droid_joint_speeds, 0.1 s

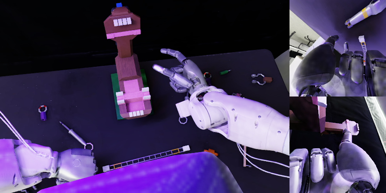R joints 69 -43 -6 83 -4 -29 23, 566 -84 177, 42 91 5, -79 34 52, 94, tips -61 -40 194, -64 -156 199, -27 -77 97, -7 -80 92, 12 -87 82. L joints 114 -36 -76 103 -106 -40 23, 250 158 41, -28 -11 -96, 36 -93 0, 29, tips -48 72 189, -45 115 195, -27 81 96, -7 82 90, 12 88 79. Camera 173 13 798, 42 -6 -91, -13 -99 0

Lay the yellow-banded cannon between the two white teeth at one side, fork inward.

[0.00, 0.00, 0.00, 0.00, 0.00, 0.00, 0.00, 0.00, 0.000, 0.000, 0.000, 0.000, 0.000, 0.000, 0.000, 0.000, 0.000, 0.000, 0.000, 0.000, 0.000, 0.000, 0.000, 0.03, -0.02, -0.01, -0.42, -0.21, -0.11, 0.08, 0.66, 0.000, 0.000, 0.000, 0.000, 0.000, 0.000, 0.000, 0.000, 0.000, 0.000, 0.000, 0.000, 0.000, 0.000, 0.000]
